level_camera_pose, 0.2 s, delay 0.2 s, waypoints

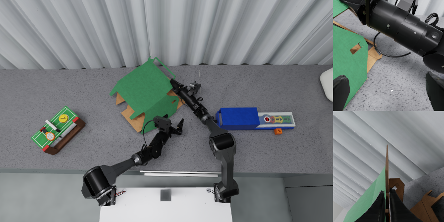R 39 946 566, -66 -6 75, 46 75 47, 2. L 43 954 350, 45 35 82, 89 -24 -38, 83. Camera 1056, 0 92 38, 100 0 0
R510736391434494575546575547002 L511739338545535582589476462083

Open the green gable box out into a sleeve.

R508738390432498573549572549000 L510747328538537585592486464090
